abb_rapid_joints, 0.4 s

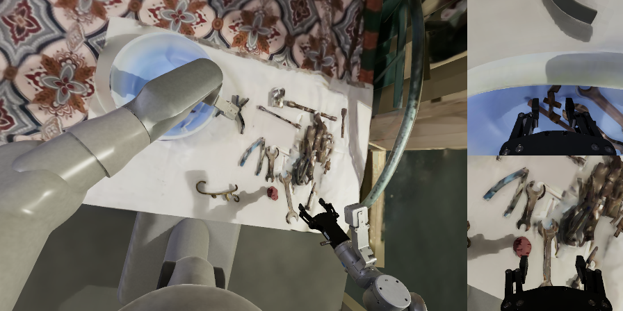R joints -49 28 22 -125 7 39 34, 261 -315 151, 54 26 -80, 43 -90 0, 64. L joints -51 4 77 -37 31 26 -58, 523 127 26, 20 12 -97, -96 20 -17, 34. Camera 309 72 713, 7 -19 -98, 24 -95 21
T_ROB_R: MoveAbsJ [-49.4,27.7,21.8,-124.7,7.1,38.8,33.8], vmax, fine, tool0;
T_ROB_R: g_MoveTo 63.9;
T_ROB_L: MoveAbsJ [-50.8,4.5,76.8,-37.0,31.3,25.6,-58.2], vmax, fine, tool0;
T_ROB_L: g_MoveTo 34.2;

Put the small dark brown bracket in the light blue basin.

T_ROB_R: g_MoveTo 64.7;
T_ROB_L: MoveAbsJ [-46.1,20.0,74.5,-68.0,32.2,37.7,-56.4], vmax, fine, tool0;
T_ROB_L: g_MoveTo 34.9;
